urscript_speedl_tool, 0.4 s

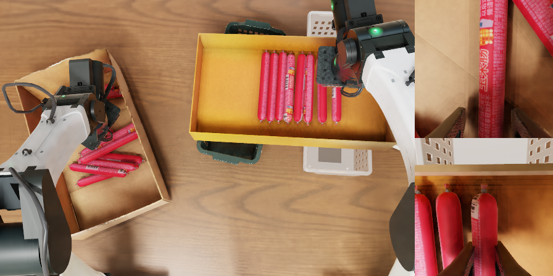R 184 758 290, 2 98 22, 100 0 -8, 16. L -324 850 222, -29 95 15, 52 3 85, 36. Camera 875, -9 97 22, 100 9 0

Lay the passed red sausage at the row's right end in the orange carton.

speedl(in_tool([-0.001, 0.001, 0.001, 0.00, 0.00, 0.00]), a=5) # right
rq_move(227) # right
speedl(in_tool([0.001, -0.003, 0.001, 0.01, 0.00, -0.01]), a=5) # left
rq_move(154) # left
